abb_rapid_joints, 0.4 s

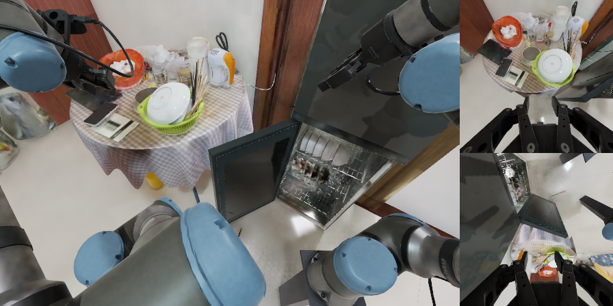R joints -63 -55 -108 -74 97 159, 362 -238 978, 41 35 -85, -75 65 -9, 60. L joints -47 -54 -111 -85 71 40, 380 363 929, 47 -3 -88, -2 -100 2, 53. Camera -111 -2 1273, 63 2 -78, 2 -100 0
T_ROB_R: MoveAbsJ [-62.8,-54.5,-108.5,-73.9,96.6,158.8], vmax, fine, tool0;
T_ROB_R: g_MoveTo 59.8;
T_ROB_L: MoveAbsJ [-46.8,-54.4,-110.7,-85.0,71.3,40.0], vmax, fine, tool0;
T_ROB_L: g_MoveTo 53.4;

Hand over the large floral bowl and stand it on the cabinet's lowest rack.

T_ROB_R: MoveAbsJ [-65.8,-49.3,-108.8,-74.4,97.5,142.1], vmax, fine, tool0;
T_ROB_L: g_MoveTo 53.6;
